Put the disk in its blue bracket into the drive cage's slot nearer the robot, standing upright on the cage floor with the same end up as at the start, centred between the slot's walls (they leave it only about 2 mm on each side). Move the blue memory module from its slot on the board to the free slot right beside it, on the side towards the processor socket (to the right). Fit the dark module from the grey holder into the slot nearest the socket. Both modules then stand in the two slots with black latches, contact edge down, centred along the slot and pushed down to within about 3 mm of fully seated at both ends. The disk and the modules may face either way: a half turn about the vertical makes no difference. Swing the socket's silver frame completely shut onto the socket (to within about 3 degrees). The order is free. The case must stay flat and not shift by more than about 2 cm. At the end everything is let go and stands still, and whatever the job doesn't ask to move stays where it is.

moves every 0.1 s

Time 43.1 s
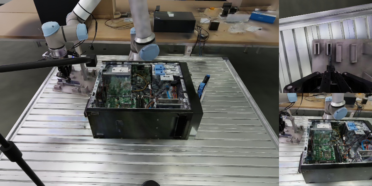C541 R399660460500600501520499598003

R498462500
R499453500
R499439500
R499433500
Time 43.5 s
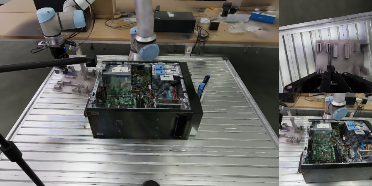C541 R399643460500600501520499598003

R498433500
R498438500
R498456500
R499469500
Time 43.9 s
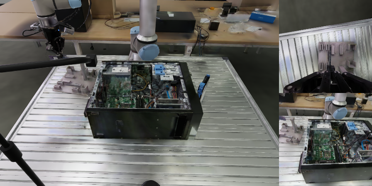C541 R398623460500600501520499598003

R499487501
R499493500
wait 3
R504496497
R510493495
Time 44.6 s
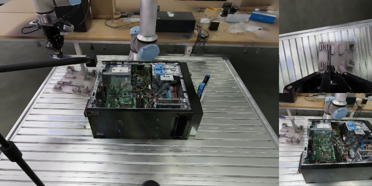C541 R398621460500600501520499598003

R525484487
R536477482
R554475472500507499497
R563478468500514500497
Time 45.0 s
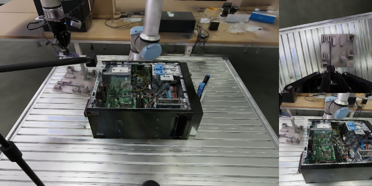C541 R413613453500600501524499597003

R571488463499526500497
R573495463499531500497
R573500463499536499497
R574500462500535499497
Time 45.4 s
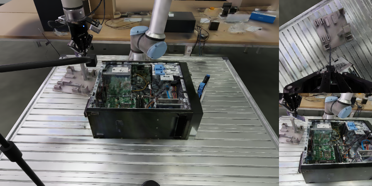C541 R439610439500600500559500581003

R574501462500536500497
R575500462500535500497
R573500463500535500497
R573500463500535500497
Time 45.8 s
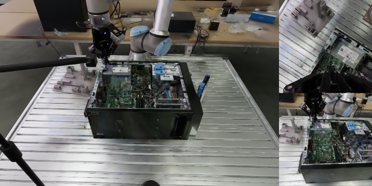C541 R466610426501600500588499547003

R572502463500537500497
R572504464500539500497
R561522469499532499497
R551538473497524500497
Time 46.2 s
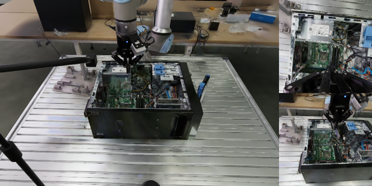C541 R488612414501600499600499508003

R530556484496511500497
R517561491496505500497
R504565499496500499497
R503564499496500499497
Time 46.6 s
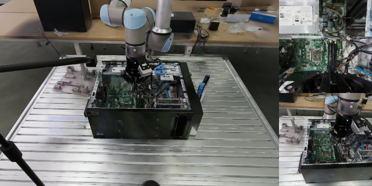C541 R496633410500600494600500498003

R502552500497500499497
R501540499498500500497
R501527500
R501523500
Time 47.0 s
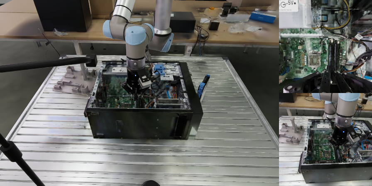C541 R496650410500600491600500498003

R501518500
R501516500
R501510501
R501505501
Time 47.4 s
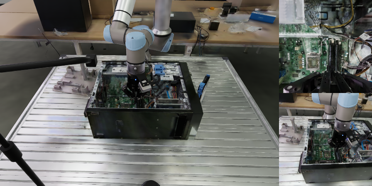C541 R496655410500600491600500498003

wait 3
R500502500
R500504500
R500504500
R500503500
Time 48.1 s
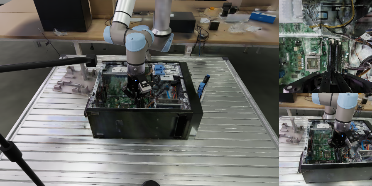C541 R496656410500600491600500498003

R501502500
R502502500
R501502499
R500502499
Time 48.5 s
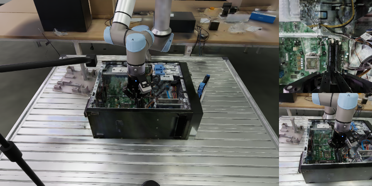C541 R496656410500600491600500498003

R498502500
R498501500
R499501500
R501501499
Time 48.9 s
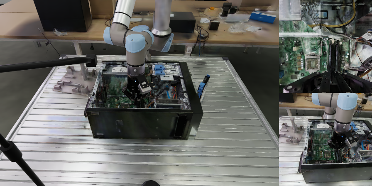C541 R496657410500600491600500498003

R502501499
R502501499
R501501500
R499502500
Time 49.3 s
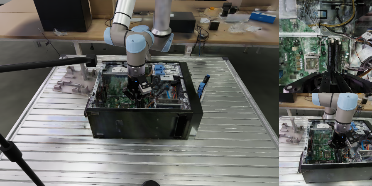C541 R496657410500600491600500498003

R499503500
R499503501
R499502501
R499502501501500500497
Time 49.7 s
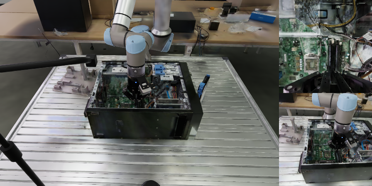C541 R496658410500600491600500498003

hold
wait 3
R500500501
R500500501501500500497
hold
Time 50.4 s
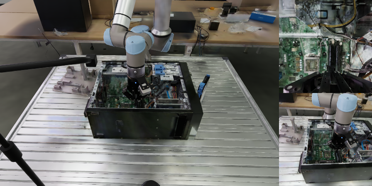C541 R496658410500600492600499498003

R500501501502500500497
R501501501
R501502501502499500497
hold
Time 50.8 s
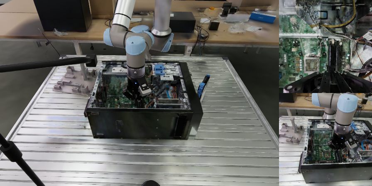C541 R496659410500600494600500499003

R500502501502500500497
R499501501
R498501501502501500497
R500501501
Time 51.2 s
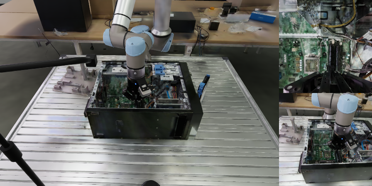C541 R496659410500600495600500498003

hold
R501502501502500500497
R502502501
R501502501
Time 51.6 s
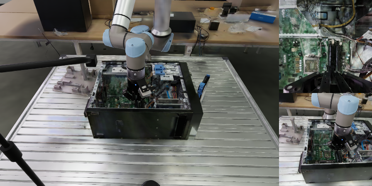C541 R496659410500600497600499498003

R500502500501500500497
R500502500502500500497
R500503500
R500503500
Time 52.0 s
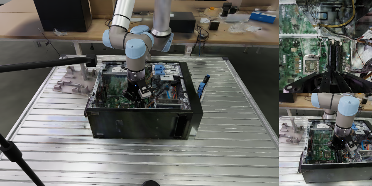C541 R496660410500600499600500498003

R500503499501500500497
R500503500
R500502500
hold
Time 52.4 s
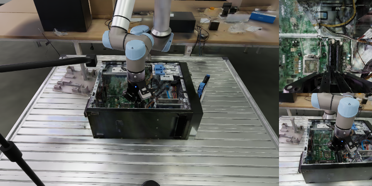C541 R496661410500600500600500498003

hold
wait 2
R500500500500500500514
hold
hold
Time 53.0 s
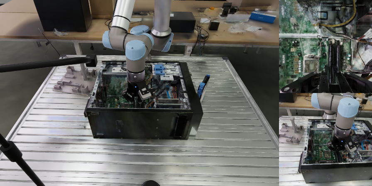C541 R496661410500600500600500498016

R500500500500500499492
R501499500500500499490
R501499500500500499490
R500492499
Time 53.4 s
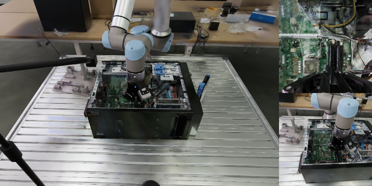C541 R496661410501600500600499498007

R500485499
R500480499
R500480499
R500487499
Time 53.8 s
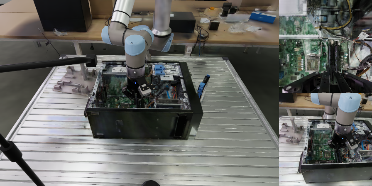C541 R496655410501600500600499498007

R499493499
hold
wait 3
R501493500
R501487500
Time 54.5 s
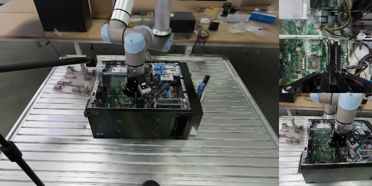C541 R496653410501600500600499498007

R500469501
R500457501
R500441500500500500509
R500435500500500500509
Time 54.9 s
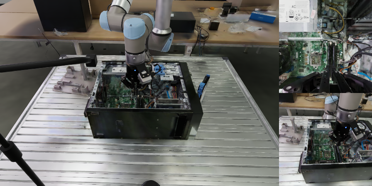C541 R496637411501600500600499498012

R506431500500494500516
R511432502499488501508
R528446504500476500513
R540458507500469500506
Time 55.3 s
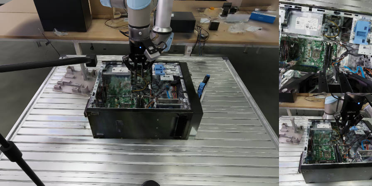C541 R502615412501600500599499517026

R551478509500459500509
R552488509499454500500
R553497509500449500505
R552499509500448501500
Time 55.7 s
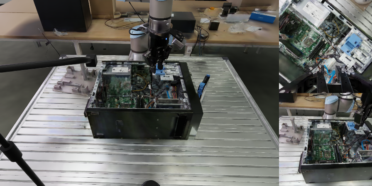C541 R521610415501600500573499568033

R552499509500448501505
R551500509500448501500
R552499509500447500505
R552499509500447500500
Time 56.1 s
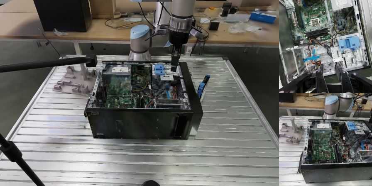C541 R539610419500600500516499599038

R552499509500447500505
R552500509500448500500
R552500509500450500505
R552500509500452501500
